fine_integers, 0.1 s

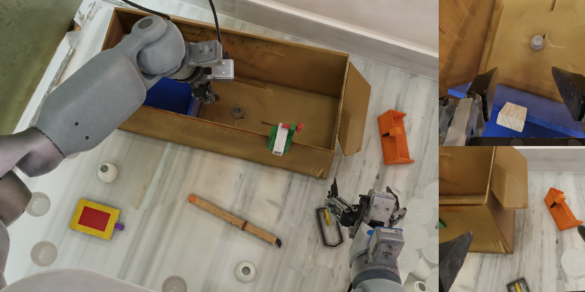R 414 -206 236, 80 13 -58, 14 -99 -2, 101. L 565 131 142, 25 -29 -92, -93 -32 -16, 54. Camera 110 -14 1211, 29 9 -95, 30 -95 0
41441,-20646,23617,-27162,-1832,-13929,10140,56461,13145,14248,24187,-17745,5866,5384

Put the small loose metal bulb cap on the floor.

41441,-20646,23617,-27162,-1832,-13929,10140,55078,10716,9216,24257,-17760,5601,5358
